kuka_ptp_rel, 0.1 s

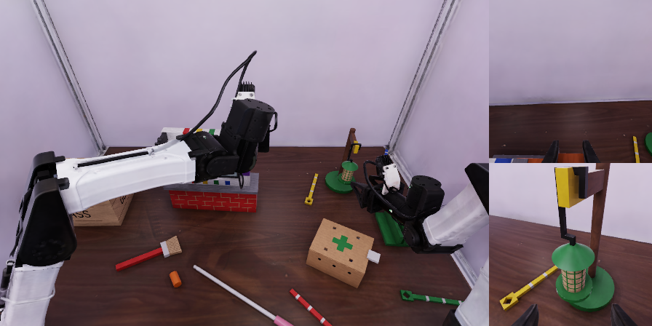R joints -1 104 28 64 -23 -5, 426 -343 108, 91 37 -19, 38 -92 1, 61. L joints -58 122 113 -13 -52 -18, 419 -16 304, 97 -7 -23, -7 -100 2, 20. Camera -158 -20 663, 77 2 -64, 2 -100 -1

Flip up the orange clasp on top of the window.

R: GRIP(62.4)
L: PTP_REL {A1 0.25, A2 -1.32, A3 -1.92, A4 1.25, A5 0.81, A6 -2.74}
L: GRIP(20.5)
